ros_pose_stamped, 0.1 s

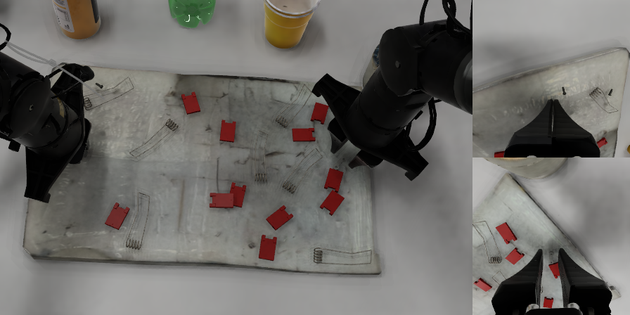R 348 -176 30, 8 8 -99, -68 -72 -12, 19. L 343 142 27, 26 -12 -96, 93 -23 28, 0. Camera -3 4 710, 44 -6 -89, 0 -100 7
right_pose: {position: {x: 0.3481, y: -0.1762, z: 0.0298}, orientation: {x: -0.928, y: 0.367, z: -0.023, w: 0.054}}
right_gripper: {position: 0.0191}
left_pose: {position: {x: 0.3428, y: 0.1416, z: 0.0272}, orientation: {x: 0.781, y: 0.608, z: 0.066, w: 0.127}}
left_gripper: {position: 0.0000}

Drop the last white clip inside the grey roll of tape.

right_pose: {position: {x: 0.3472, y: -0.1748, z: 0.0174}, orientation: {x: -0.931, y: 0.361, z: -0.025, w: 0.049}}
right_gripper: {position: 0.0187}
left_pose: {position: {x: 0.3331, y: 0.1483, z: 0.0123}, orientation: {x: 0.781, y: 0.613, z: 0.055, w: 0.107}}
